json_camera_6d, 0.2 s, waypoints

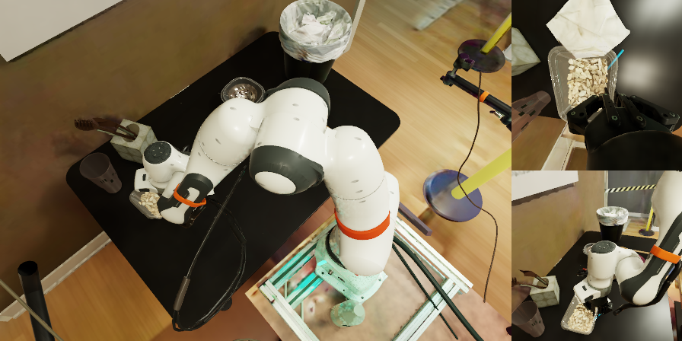R -282 109 1123, -10 44 89, 74 63 -22, 16. Camera 1152, 0 -46 -89
{"arm": {"position": [-0.282, 0.109, 1.123], "rotation": [0.659, -0.642, 0.392, 0.745, 0.629, -0.221], "gripper": 0.016}}

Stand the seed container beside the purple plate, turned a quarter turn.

{"arm": {"position": [-0.275, 0.107, 1.113], "rotation": [0.658, -0.646, 0.387, 0.746, 0.627, -0.222], "gripper": 0.001}}
